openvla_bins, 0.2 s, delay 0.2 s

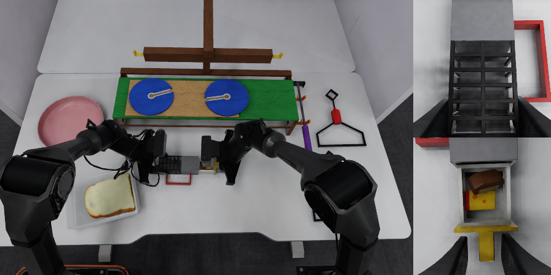R 45 84 876, -27 43 86, 2 -89 45, 29. L -132 81 879, 52 40 76, -2 89 -45, 48. Camera 849, 2 -45 -89

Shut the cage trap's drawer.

119 128 128 128 128 128 71 129 128 128 128 128 128 77
